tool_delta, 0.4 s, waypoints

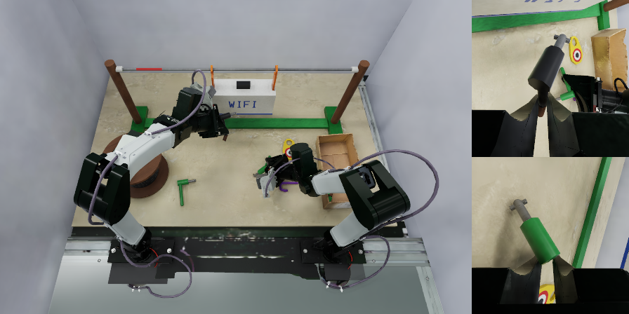R 122 929 483, -72 55 42, -27 -78 56, 12. L -32 801 533, 61 61 51, 78 -56 -28, 12. Camera 957, 1 88 48, 100 -1 0

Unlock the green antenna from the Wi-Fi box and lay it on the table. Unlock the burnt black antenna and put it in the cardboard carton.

R504491501502501499488 L510507496499505500488
